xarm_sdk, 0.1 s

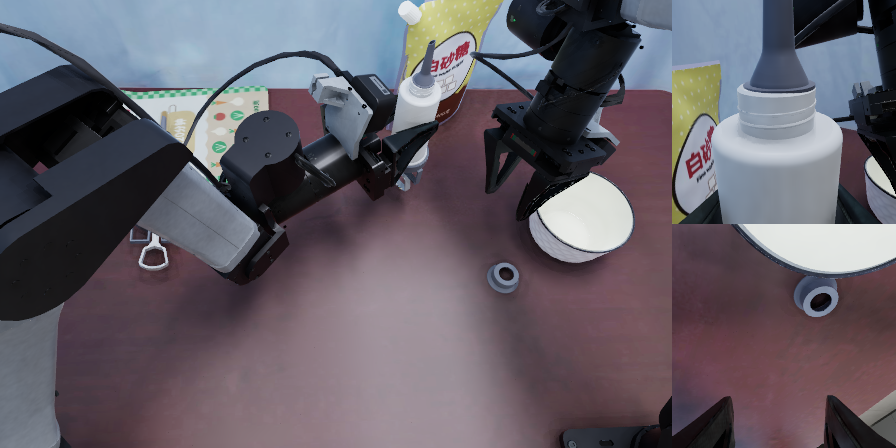R 268 -176 113, -31 22 -92, -87 -46 19, 46. L 346 -69 159, 50 -86 10, -87 -50 2, 44. Camera -27 47 584, 49 -5 -87, -5 -100 3
right.set_servo_cartesian([268.3, -175.8, 113.3, 168.7, 19.4, -66.1])
right.set_gripper_position(400)
left.set_servo_cartesian([346.3, -69.1, 158.5, 9.2, -84.2, 110.6])
left.set_gripper_position(377)

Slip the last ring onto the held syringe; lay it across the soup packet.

right.set_servo_cartesian([249.2, -189.8, 108.0, 166.9, 3.9, -60.6])
right.set_gripper_position(410)
left.set_servo_cartesian([346.4, -69.2, 158.6, 8.9, -84.1, 110.9])
left.set_gripper_position(270)
